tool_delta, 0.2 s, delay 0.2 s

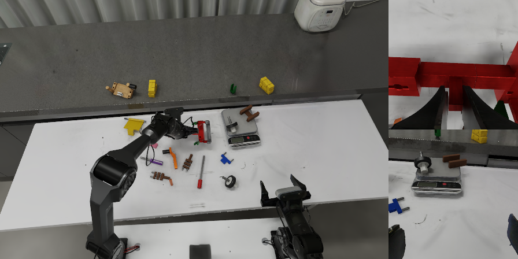R 277 806 288, -12 33 93, 98 -8 15, 99. L -59 863 515, 23 91 34, 97 -22 -9, 12. Camera 933, -1 85 53, 100 2 0

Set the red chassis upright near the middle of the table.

L475488492506480496488
